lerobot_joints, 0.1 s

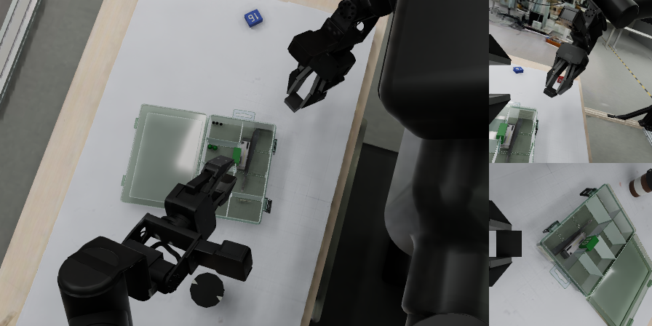R joints 40 -39 12 -125 2 32 30, 180 -171 82, 27 52 -81, 83 -55 -8, 29. L joints -77 45 -121 -90 -29 -43 10, 263 39 206, -26 -85 -45, -26 51 -82, 31. Camera 176 216 1103, 7 -22 -97, -96 -29 0
{"right_j1.pos": 39.9, "right_j2.pos": -38.9, "right_j3.pos": 11.8, "right_j4.pos": -125.4, "right_j5.pos": 2.0, "right_j6.pos": 32.4, "right_j7.pos": 30.0, "right_grip.pos": 28, "left_j1.pos": -76.6, "left_j2.pos": 45.4, "left_j3.pos": -121.1, "left_j4.pos": -90.4, "left_j5.pos": -29.5, "left_j6.pos": -43.4, "left_j7.pos": 10.2, "left_grip.pos": 29}

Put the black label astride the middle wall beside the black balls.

{"right_j1.pos": 34.5, "right_j2.pos": -41.3, "right_j3.pos": 13.8, "right_j4.pos": -123.8, "right_j5.pos": 0.4, "right_j6.pos": 28.9, "right_j7.pos": 36.7, "right_grip.pos": 23, "left_j1.pos": -76.6, "left_j2.pos": 45.4, "left_j3.pos": -121.1, "left_j4.pos": -90.4, "left_j5.pos": -29.5, "left_j6.pos": -43.4, "left_j7.pos": 10.2, "left_grip.pos": 30}
